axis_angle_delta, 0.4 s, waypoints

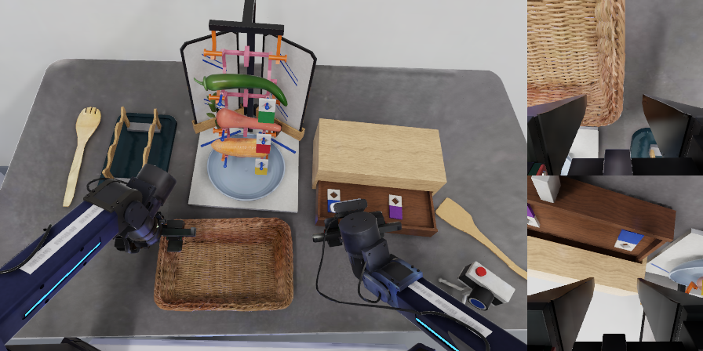R 316 -203 113, 79 -3 -62, -11 97 -19, 41. L 241 196 108, 9 -1 -100, -2 100 -2, 49. Camera -3 5 860, 48 -3 -88, 2 -100 4

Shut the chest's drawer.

right position: -3.8 -7.8 -4.0; rotation: 0.40 0.80 -0.45 25.2; gripper: 4.2
left position: -0.1 0.2 -0.2; rotation: 0.90 0.43 0.07 0.9; gripper: 5.0
